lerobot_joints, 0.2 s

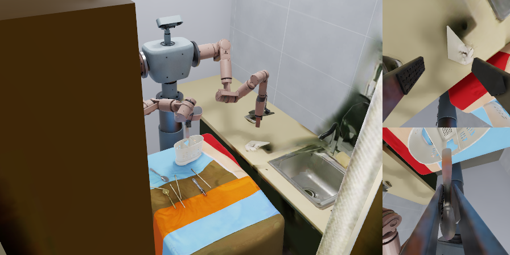R joints -29 107 84 -46 31 135 55, 350 -56 251, -57 22 -79, -34 -94 -2, 12. L joints -129 -106 84 -104 26 139 -29, 432 419 155, 3 0 -100, 68 -74 2, 82. Camera 1804 -805 1334, -73 39 -56, 47 88 0
{"right_j1.pos": -28.6, "right_j2.pos": 106.9, "right_j3.pos": 83.5, "right_j4.pos": -46.2, "right_j5.pos": 30.6, "right_j6.pos": 135.3, "right_j7.pos": 54.7, "right_grip.pos": 15, "left_j1.pos": -129.3, "left_j2.pos": -106.3, "left_j3.pos": 84.4, "left_j4.pos": -103.6, "left_j5.pos": 25.6, "left_j6.pos": 138.7, "left_j7.pos": -28.8, "left_grip.pos": 100}

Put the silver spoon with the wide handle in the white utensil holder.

{"right_j1.pos": -27.0, "right_j2.pos": 106.6, "right_j3.pos": 79.4, "right_j4.pos": -42.6, "right_j5.pos": 36.4, "right_j6.pos": 133.7, "right_j7.pos": 58.4, "right_grip.pos": 0, "left_j1.pos": -129.3, "left_j2.pos": -106.3, "left_j3.pos": 84.4, "left_j4.pos": -103.6, "left_j5.pos": 25.6, "left_j6.pos": 138.7, "left_j7.pos": -28.8, "left_grip.pos": 100}
